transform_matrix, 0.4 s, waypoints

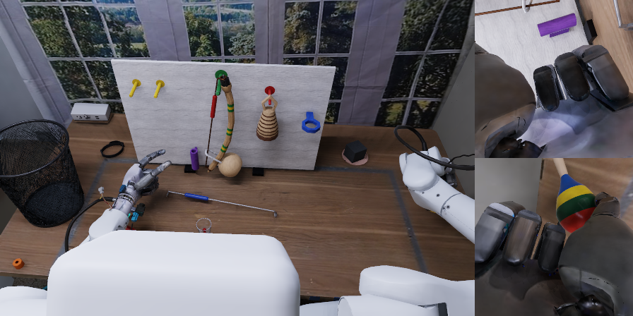R 517 -608 108, -38 -38 -84, -73 68 3, 53, tips -50 -138 228, -49 -207 229, -17 -149 123, 4 -150 118, 19 -160 112. L 634 176 152, 37 -93 8, 84 29 -46, 94, tips -82 106 223, -87 221 220, -34 144 125, -13 145 122, 3 153 113. Camera -144 -37 954, 71 0 -71, 0 -100 0
right matrix: -0.563 -0.734 -0.381 0.517 -0.629 0.679 -0.379 -0.608 0.536 0.026 -0.844 0.108; gripper: 0.053; thumb: -0.050 -0.138 0.228; index: -0.049 -0.207 0.229; middle: -0.017 -0.149 0.123; ring: 0.004 -0.150 0.118; little: 0.019 -0.160 0.112
left matrix: -0.405 0.837 0.368 0.634 -0.238 0.292 -0.926 0.176 -0.883 -0.462 0.081 0.152; gripper: 0.094; thumb: -0.082 0.106 0.223; index: -0.087 0.221 0.220; middle: -0.034 0.144 0.125; ring: -0.013 0.145 0.122; little: 0.003 0.153 0.113

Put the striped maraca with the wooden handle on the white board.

right matrix: -0.580 -0.784 -0.223 0.552 -0.762 0.618 -0.193 -0.537 0.289 0.058 -0.956 0.237; gripper: 0.009; index: -0.049 -0.206 0.229
